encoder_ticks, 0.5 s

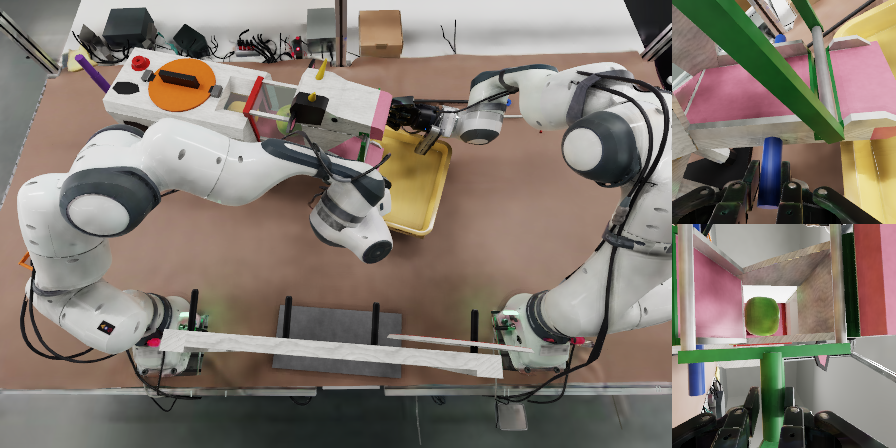R joints 10 33 7 -115 113 93 117, 558 -97 258, 9 97 21, -3 -21 98, 21. L joints -29 35 -50 -111 88 94 -90, 387 18 181, 80 23 -55, -17 -80 -58, 18. Camera -85 10 1040, 35 2 -94, 0 -100 -2
2164,2426,2128,741,3329,3106,3381,21,1715,2447,1480,786,3050,3113,1022,18

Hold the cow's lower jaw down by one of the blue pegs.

2164,2399,2128,730,3330,3116,3397,0,1718,2474,1491,787,3047,3117,1037,0
